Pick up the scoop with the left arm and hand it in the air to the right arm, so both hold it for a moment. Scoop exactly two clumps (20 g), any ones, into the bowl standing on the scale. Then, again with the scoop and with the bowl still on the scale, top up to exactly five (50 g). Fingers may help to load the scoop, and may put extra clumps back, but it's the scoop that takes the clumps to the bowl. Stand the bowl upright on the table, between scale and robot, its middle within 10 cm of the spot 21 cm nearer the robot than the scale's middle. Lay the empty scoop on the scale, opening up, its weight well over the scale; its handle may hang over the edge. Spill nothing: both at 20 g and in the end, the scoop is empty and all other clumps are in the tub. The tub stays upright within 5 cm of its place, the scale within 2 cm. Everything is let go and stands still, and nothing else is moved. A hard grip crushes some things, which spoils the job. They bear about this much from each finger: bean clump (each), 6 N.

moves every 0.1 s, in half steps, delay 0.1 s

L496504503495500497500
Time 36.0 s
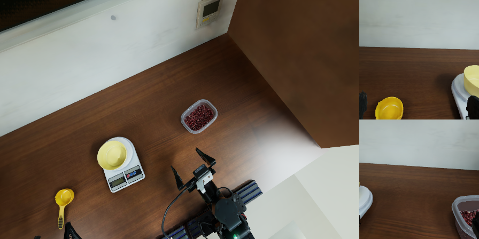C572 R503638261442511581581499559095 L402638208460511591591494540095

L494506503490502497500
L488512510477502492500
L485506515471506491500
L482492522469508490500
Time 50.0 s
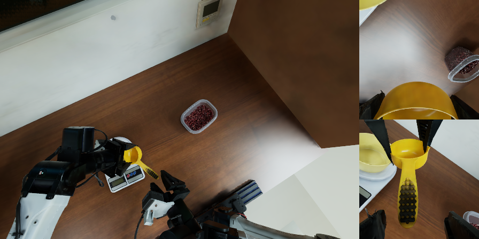C572 R481634246443540572557456569049 L459645265549584522522464591062

R474514511496490498500
R477512508499490497500
R482512508499492497500
R486512506497492496500
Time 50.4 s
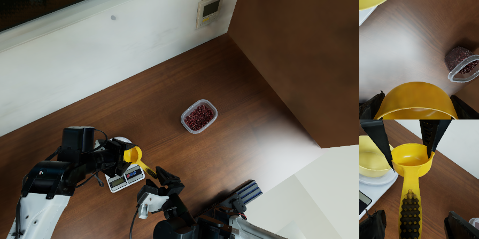C572 R477635248442540571556457571049 L459645265549584522522464591062

R487514507497494496500
R485512508499494497500
R485508508
R490508506
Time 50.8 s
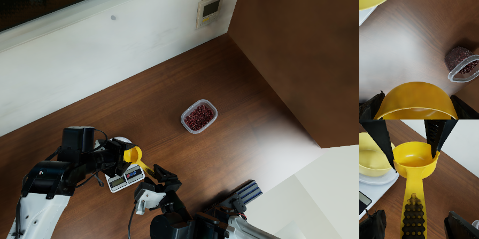C572 R476637250443542570555456571049 L459645265549584522522464591061

R494506503
R495502502
R496502500
R496502500
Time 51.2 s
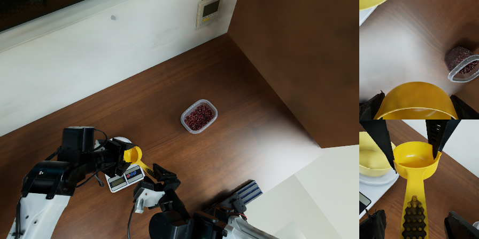C572 R475638250443543570554456572049 L459645265549584522522464591061

R496502500
R496502500
R496502500
R497502501
R497504501
R500504500
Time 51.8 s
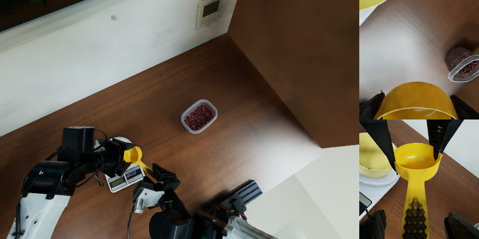C572 R475637250442543569553456572048 L459645265549584522522464591061

R500504500
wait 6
R500504500
hold
R503504499
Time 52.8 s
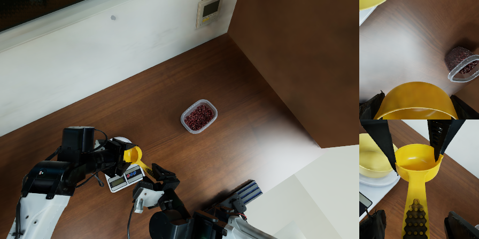C572 R474637250441543569553456572048 L459645265549584522522463591061

R503504499
R503504499
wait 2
R503504499500500500460
R503504499500500500460
R503504499500500500475
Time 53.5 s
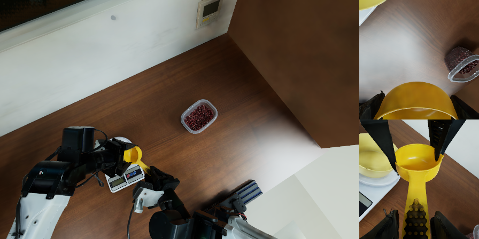C572 R474637250441543569553456572022 L459645265549584522522463591061

R501504498500500500482
R501504498500500500482
R501504498500500500482
R501504498
R501504498
R501504498
R501504498
R503504499
R503504499
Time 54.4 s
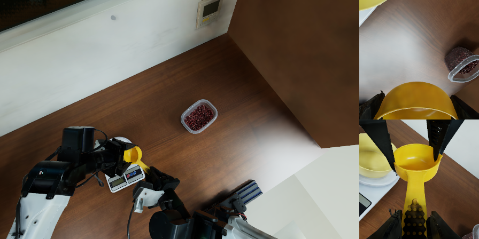C572 R474637251441542569553456572019 L459645265549584522522463591061

R503504499
R503504499
R503504499 L500500500501500498535
R503504499 L500500500500500500535
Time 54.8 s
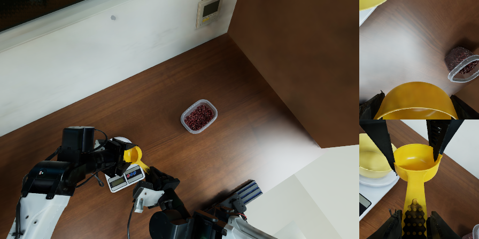C572 R474637251441542569553456572019 L459645265549584523522463590065

R502504501 L499502497500500500527
R504504500 L497502496
R504506500 L497502496
R504506500 L497502496
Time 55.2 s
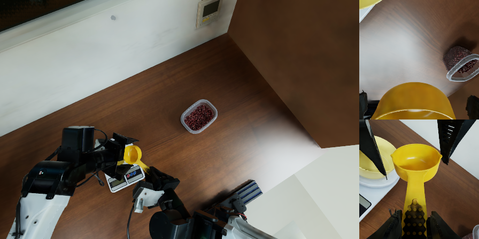C572 R474637251441542569553456572019 L459645265549584523521462590095

R503506499 L497502496
R503504499 L494498494
R503504499 L492494494
R506504501495502502490 L485480490
R510506503489504503490 L477468488
R515506506478510511490 L469454486
R520508509468516517490 L458444485505504503500
R521500511462520525490 L450442483511506506460
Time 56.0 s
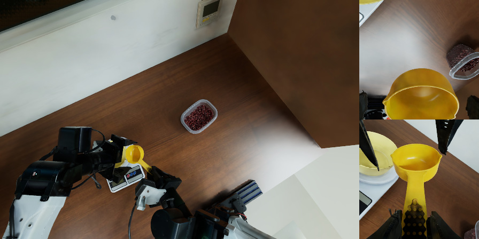C572 R476639251443545569556460573019 L457642263549585520521466592095

R518490512458520532490 L449442482516510508460
R516482513456520536490 L450456478517516511474
R511472513455520537490 L450468475518520514492
R510470512455520537490 L448482475518522517500
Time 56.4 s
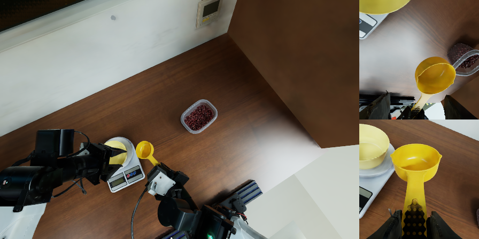C572 R482642254447553566569481570019 L451636260548585520526464590051

R510470512457520538490 L445492471518524521500
R509470514457518538490 L443506463516526522500
R510470515457518538490 L442518460512526524500
R510470515457518538490 L440522459511526526500
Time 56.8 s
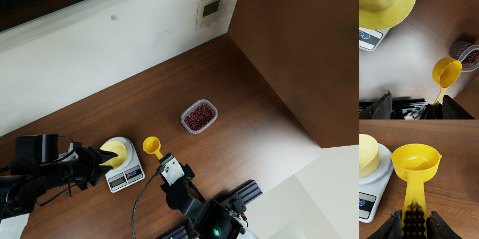C572 R487641257448559562578504562019 L446633258546585524536457583049

R510470515455516537490 L442522460513526527500
R509470516455516537490 L441518462514526525500
R508470518457514538490 L439518461514526525500
R508472518458514537490 L439518461513526527500
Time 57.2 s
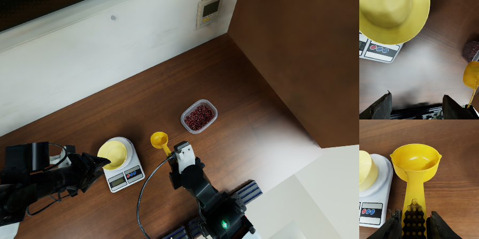C572 R493639262446563556584532545019 L438636253541588525550456574049

R511474517456512536490 L442520460513526527500
R512472520458512537490 L442520460513526527500
R513470523460514537490 L442520460511526526500
R514468525460512537490 L443522458511526526500
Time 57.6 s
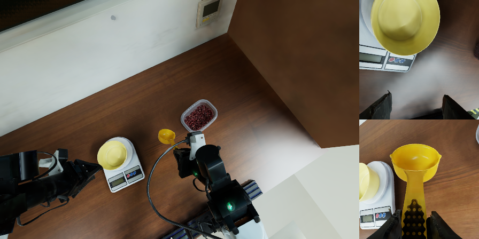C572 R498640267444568548582552523019 L430637250535589527562456564049

R515468528461514536490 L443522458511526526500
R515468531461514536490 L444522457511526526500
R517468532462514537490 L443520458511528526500
R520470535462514537490 L446522457508528527500
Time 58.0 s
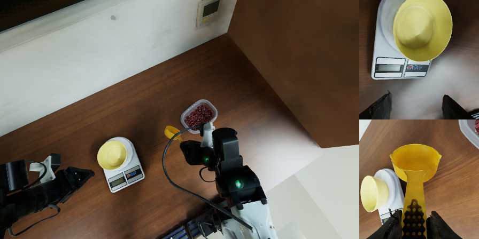C572 R504640273439569539575566499019 L423639246530590531573457553049

R523472537463514535490 L446522457508528527500
R524472540465516536490 L447524456508526527500
R527472544466516534490 L447522456509526525500
R528474545465516536490 L447522456509526525500
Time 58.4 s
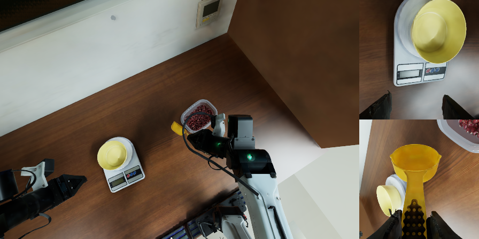C572 R510640279433568531563573474019 L415641242525591534583462541049

R529476547466518534490 L448522457509528525500
R534478547468518535490 L451524456507528524500
R534478547466520534490 L455524456507526524500
R536482551466520534490 L460522461506524523500
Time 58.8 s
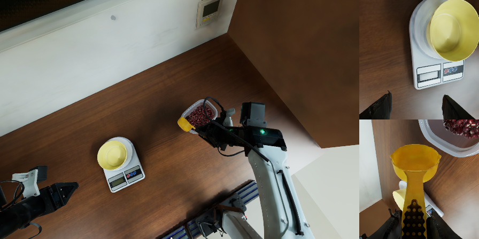C572 R517640285427564525548573451019 L408642239521590538590467529049

R538484552466520534490 L468520463503520520500
R540486553469520533490 L474518468500516516500
R537488549472518531490 L481518472498512512500
R527486539480516525490 L486516475497508510500
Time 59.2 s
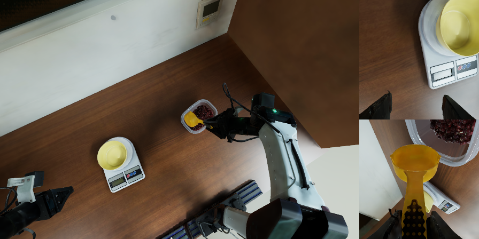C572 R525641292421558521531566432019 L404643236518590540594472520049

R522486535484514521490 L490514476498504508500
R518484530485512519490 L489514478496502507500
R519486528486510518490 L491514479495502504500
R516490525487510516490 L491514479495500504500
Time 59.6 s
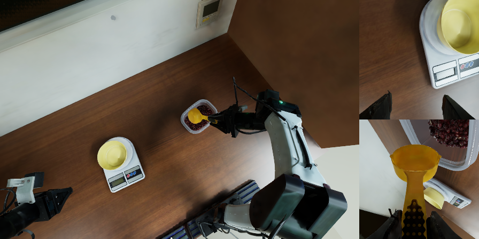C572 R529642296418554520521560423019 L403643236517590541595474517049

R515490524490508515490 L491514479495500504500
R510488519492506514490 L492514480495500504500
R510488519493506512490 L492514480495500504500
R512488520493508512490 L493514478495500504500
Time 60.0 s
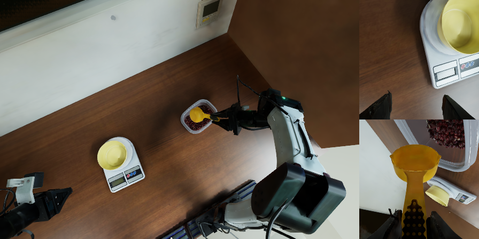C572 R531642298417552520516556419019 L403643236517590541595474517049

R512490520492508511490 L493514478495500504500
R509490516493506512490 L493514478495500504500
R504488514495504509490 L492514480495500504500
R502488513498504508490 L492514480495500504500
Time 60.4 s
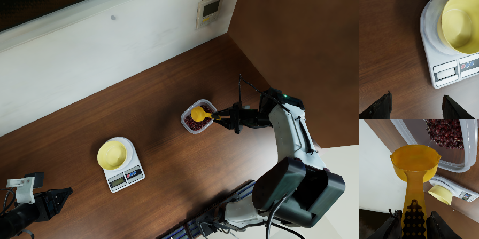C572 R532643300416551519513554417019 L403643236517590541595474517049

R502486513500504509490 L493512483
R502486510500504509490 L494510486
R502488510501504507490 L494508486
R502488510501504507490 L493508487
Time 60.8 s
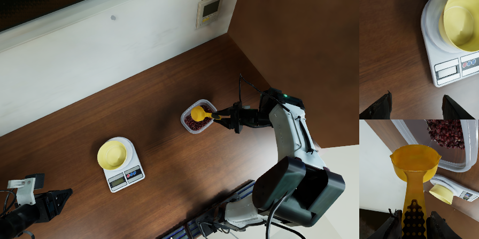C572 R532642300416551520513553416019 L403644235517590540595474517049

R502488510499502506490 L493508487
R502488510499502506490 L493508487
R502488510501502507490 L493508487
R502488510501502507490 L493508487
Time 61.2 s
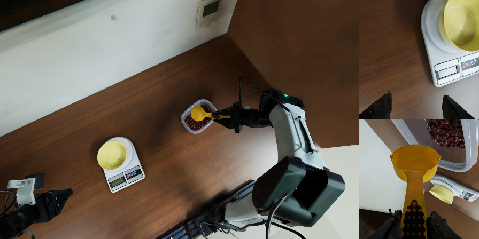C572 R532642300416551520513553416019 L403644235517590540595474517049

R502488510501502507490 L495508488
R502490510501502507490 L497506489
R502488510501502507490 L498506492
R502490510499502506490 L498506492
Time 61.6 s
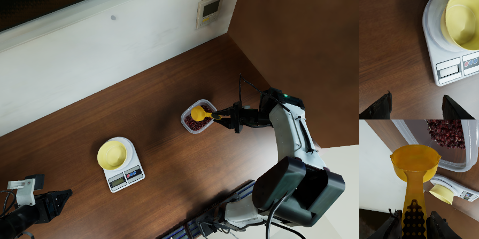C572 R532642300416551520513553416019 L403644234516590540595475517049

R502488510499502506490 L498506492
R502488510501502507490 L498506492
R502490510501502507490 L498506492
R502490510501502507490 L498504492
R502490510499502506490 L497504494
R502490510499502506490 L497502496
R502490510499502506490 L499502497
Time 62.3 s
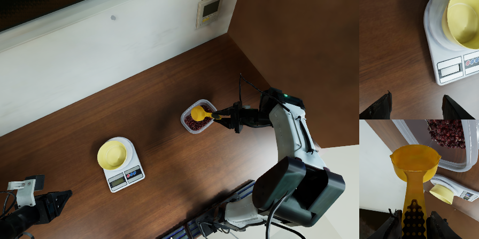C572 R532642300416551520513553416019 L402645234516590540596476517049

R502490510501502507490 L499502497
R502490510501502507490 L499502497
R501492507501502507490 L499502497
R502492505500502504490 L499502497
R502492505
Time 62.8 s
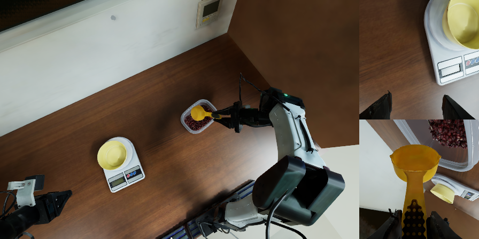C572 R532642300416550520512553416019 L402645234516591539596476517049

R505502507499500506490
R510512507497498510490
R519532510496494512490
R525546513498490512490
R526550519503490511490
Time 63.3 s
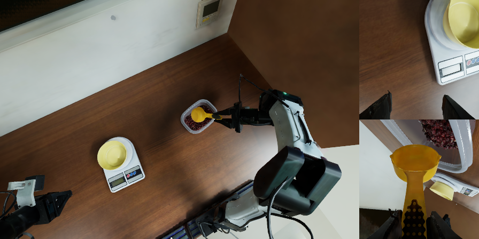C572 R534646300413548515511548413019 L402645233516591539596476517049

R525546520507492508490
R528538524509496505490
R532532526509498505490
R532530526507498504490
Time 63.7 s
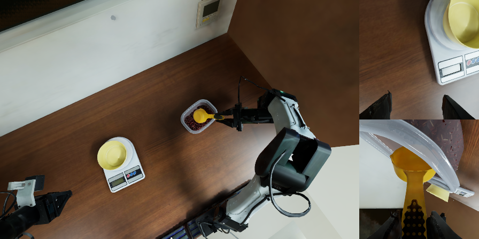C572 R538655303411544512512548413019 L402645233516591539596476517049

R533532527505498503490
R531526523506498497490
R530518520510498490490
R527510517516498479490
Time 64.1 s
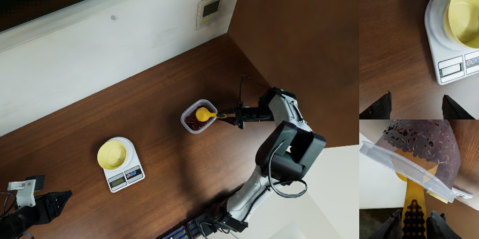C572 R542659306410543511512548413019 L402645233516591539596476517049

R526506511518496471490
R517500502521496461490
R508498489519496451490
R500500479515496447490
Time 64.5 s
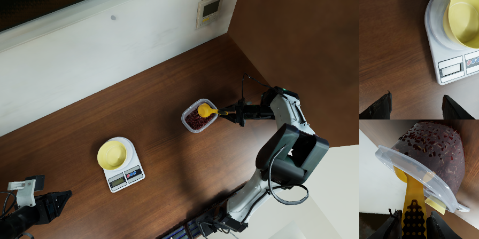C572 R543658309415550518517558420019 L402645233516591539596476517049

R496502478511498445490
R497506476511500445490
R499510477512502443490
R501514478513502441490
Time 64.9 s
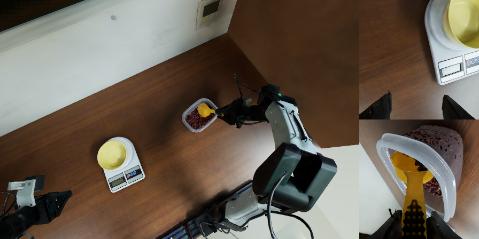C572 R539656307428565524534563430019 L402645233516591539596476517049

R503516477513504441490
R503518477513506441490
R504518475514508440490
R505520473516510440490
